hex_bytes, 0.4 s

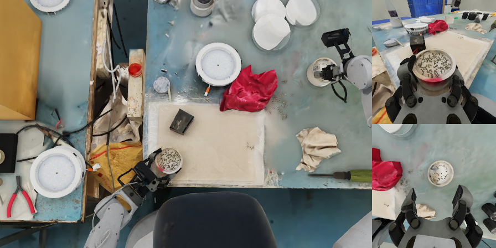R 456 1101 375, -9 94 32, 97 1 25, 96. L -52 1182 102, 71 8 70, 70 0 -71, 74. Camera 1219, 0 98 18, 100 0 0

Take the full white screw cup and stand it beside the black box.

7F68B58B77C881A85631F7E6800802800800800B88
